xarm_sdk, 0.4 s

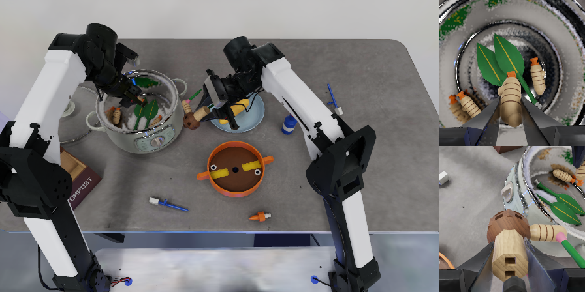R 395 46 176, -12 71 -69, 91 35 21, 26. L 454 239 169, 29 -12 -95, -61 -79 -9, 19. Camera -3 3 739, 47 0 -88, -2 -100 0
right.set_servo_cartesian([395.0, 45.9, 175.9, 162.9, -43.6, 123.2])
right.set_gripper_position(249)
left.set_servo_cartesian([454.5, 238.9, 169.3, -174.8, -17.5, -39.0])
left.set_gripper_position(181)

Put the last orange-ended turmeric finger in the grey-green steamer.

right.set_servo_cartesian([396.2, 48.2, 176.5, 180.1, -46.4, 98.3])
right.set_gripper_position(0)
left.set_servo_cartesian([469.1, 243.6, 119.8, -180.4, -17.4, -36.6])
left.set_gripper_position(0)
